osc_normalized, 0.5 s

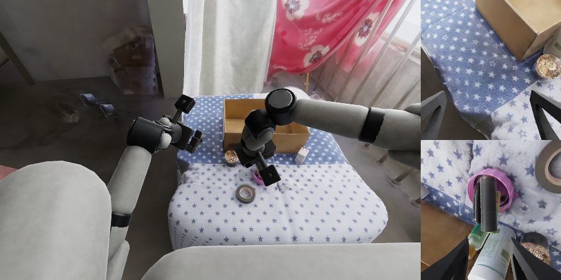R 470 -94 100, 27 -32 -91, -23 90 -38, 40. L 545 118 135, 61 -41 -67, -57 -82 -2, 89. Base. Camera 65 62 597, 70 -2 -71, -2 -100 1

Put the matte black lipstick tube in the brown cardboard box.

[0.011, 0.009, 0.008, 0.006, -0.006, -0.003, 0.09, 0.000, 0.000, 0.000, 0.000, 0.000, 0.000, -0.98, 0.000, 0.000, 0.000]
